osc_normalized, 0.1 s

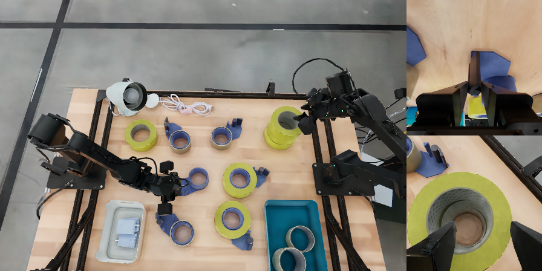R 185 -314 184, 35 48 -81, 81 -59 0, 48. L -73 116 43, 2 -57 -82, 100 4 -1, 19. Camera -305 20 1040, 42 1 -91, 2 -100 0

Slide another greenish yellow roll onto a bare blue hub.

[0.029, 0.002, -0.007, -0.004, 0.006, -0.032, -0.19, 0.000, 0.000, 0.000, 0.000, 0.000, 0.000, 1.00]
